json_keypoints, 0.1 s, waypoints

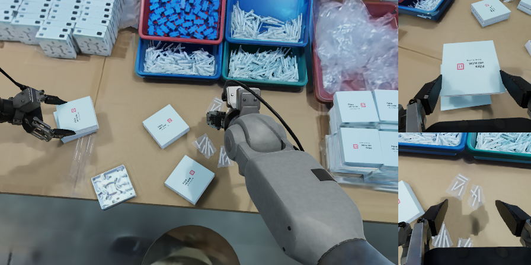R 672 -191 64, 55 20 -81, 34 -94 0, 77. L 551 192 54, 42 -57 -71, -81 -59 0, 84. Camera 240 -239 852, 41 12 -90, 28 -96 0
{"right": {"points": [606.1, -215.1, 161.4, 655.7, -145.2, 64.5, 688.7, -236.1, 64.1]}, "left": {"points": [500.8, 260.4, 139.5, 509.1, 161.5, 54.3, 592.9, 222.8, 54.6]}}

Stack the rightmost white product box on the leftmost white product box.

{"right": {"points": [613.6, -216.2, 158.6, 666.6, -150.5, 60.9, 693.5, -241.9, 60.5]}, "left": {"points": [498.6, 267.7, 138.6, 525.8, 181.6, 53.6, 575.3, 219.8, 53.7]}}
